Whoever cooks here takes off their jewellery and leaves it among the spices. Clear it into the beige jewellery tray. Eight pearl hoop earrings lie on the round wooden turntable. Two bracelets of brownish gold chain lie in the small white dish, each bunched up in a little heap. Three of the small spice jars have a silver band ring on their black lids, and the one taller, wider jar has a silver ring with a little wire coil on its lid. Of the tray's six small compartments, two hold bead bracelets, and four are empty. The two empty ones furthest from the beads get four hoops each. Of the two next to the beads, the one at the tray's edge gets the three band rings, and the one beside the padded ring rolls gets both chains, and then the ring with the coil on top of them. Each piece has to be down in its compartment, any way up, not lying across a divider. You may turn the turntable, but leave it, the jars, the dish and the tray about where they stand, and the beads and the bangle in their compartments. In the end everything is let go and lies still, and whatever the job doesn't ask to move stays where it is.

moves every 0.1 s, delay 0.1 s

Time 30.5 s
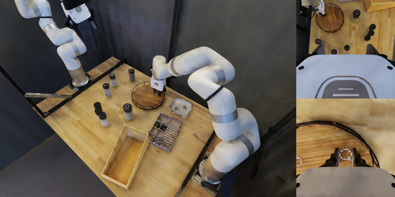C551 R521723443500600500415500553026e558605357 L431610443536591479556497583089e336603514

R500500500500500500493
R499489495
R499479490
R494473471
R492475452
R490483439
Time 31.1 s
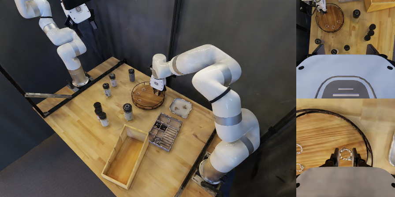C551 R519714432500600500415499553026e561599350 L431610443536591479556497583089e336603514

R490489436
R491496433
R490498433
R491501433
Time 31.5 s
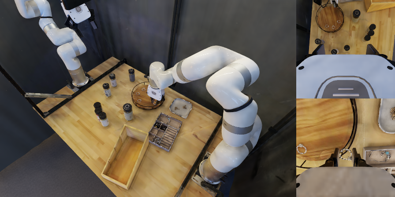C551 R514711403499600501416499554026e567589333 L431610443536591479556497583089e336603514

R490501433
R490502433500498500490
R490502433
R491505436
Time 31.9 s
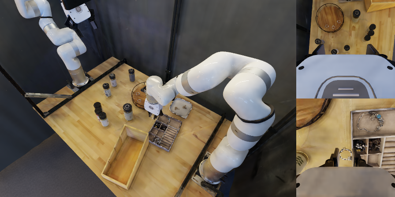C551 R510712377499600501415499553026e572585323 L431610443536591479556497583089e336603514

R491506440
R494515453
R496522467
R501523482
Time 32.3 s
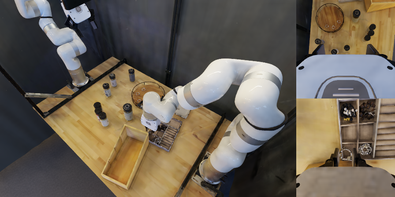C551 R507717361498600501415498553026e574584319 L431610443536591479556497583089e336603514

R502520492
R501511498499499499519
R502505498499499499519
R500501500500500500515
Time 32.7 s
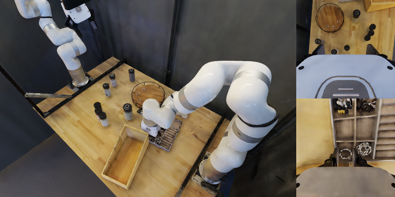C551 R507722359500600500414500551040e570585322 L431610443536591479556497583089e336603514

R500501500500500500505
hold
hold
hold
